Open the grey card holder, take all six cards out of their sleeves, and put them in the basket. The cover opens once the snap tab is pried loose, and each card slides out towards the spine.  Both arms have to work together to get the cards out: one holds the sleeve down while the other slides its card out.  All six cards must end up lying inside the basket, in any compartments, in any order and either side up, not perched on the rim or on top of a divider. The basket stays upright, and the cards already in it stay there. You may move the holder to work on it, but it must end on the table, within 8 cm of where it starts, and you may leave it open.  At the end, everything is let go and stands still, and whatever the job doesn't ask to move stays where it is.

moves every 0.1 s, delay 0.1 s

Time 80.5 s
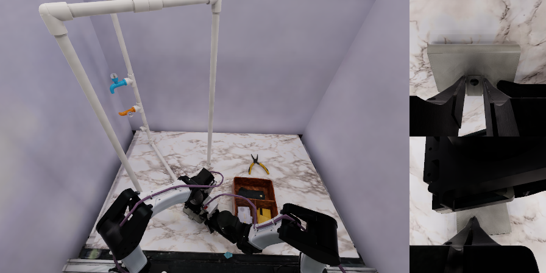C545 R496704329426531560564505577000 L491700340516596521582499443019

R516532491494499487500 L486489508518500490490
R516532491494499487500 L485489507519499491490
R516532491494499488500 L484488505521499491490
R516531492494499488500 L488489504519498494490
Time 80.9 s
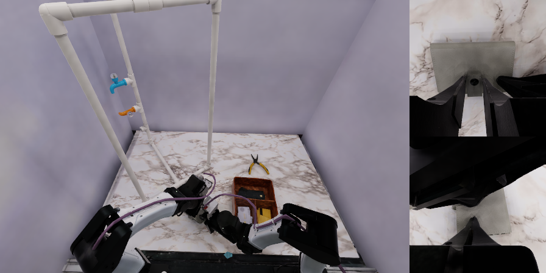C545 R496704329426531560564505577000 L490698338532588535580495441019

R516531491494499488500 L491491503514497498490
R516532491494499487500 L494494504508496502490
R516532491494499487500 L496496504507496503490
R516532491494499487500 L498495502507496503490
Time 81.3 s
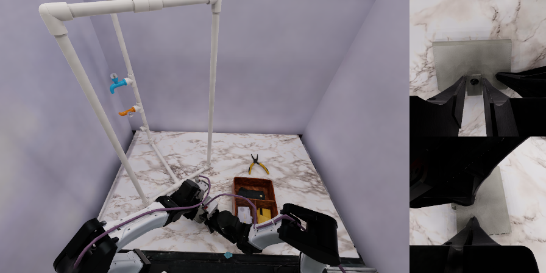C545 R496704329426531560564505577000 L489696337538583542580494440019

R516531491494499488500 L500495501506496503490
R516531492494499488500 L500496501505496502490
R516531492494499488500 L500496502504496501490
R516531492494499488500 L499496502504496500490
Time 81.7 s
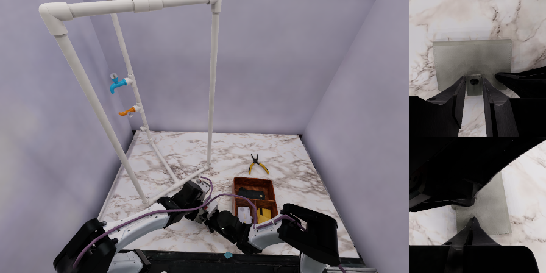C545 R496704329426531560564505577000 L490696337535583544580498440019

R516532491494499488500 L499496502504496500490
R516532491494499487500 L499496502504496500490
R516532491494499487500 L499496502504496500490
R516532491494499487500 L499496502504496500490
R516531491494499488500 L499496502503496500490
R516531492494499488500 L499496502503496500490
R516531492494499488500 L491496508503496500514
R516532491494499488500 L482496513503496500513
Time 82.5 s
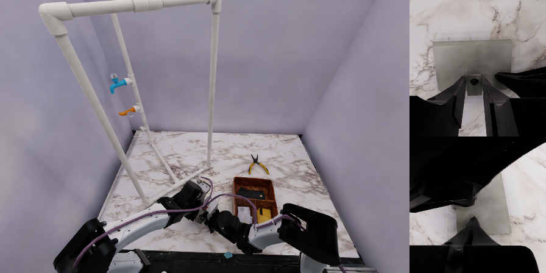C545 R496704329426531560564505577000 L490696337535582544580499440019

R516532491494499488500 L483498514497496504513
R516532491494499488500 L482499517492495511500
R516532491494499488500 L485501516488495517500
R516532491494499488500 L487501513486496521500
